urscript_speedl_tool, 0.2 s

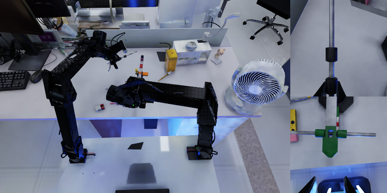R -52 660 401, 4 86 51, 100 1 -9, 31. L -162 660 690, 42 77 49, 43 30 -85, 12. Camera 835, -1 84 54, 100 1 0

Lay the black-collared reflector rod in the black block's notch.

speedl(in_tool([0.000, 0.000, 0.000, 0.00, 0.00, 0.00]), a=5) # right
rq_move(161) # right
speedl(in_tool([0.185, -0.010, 0.064, 0.11, 0.26, 1.03]), a=5) # left
rq_move(255) # left
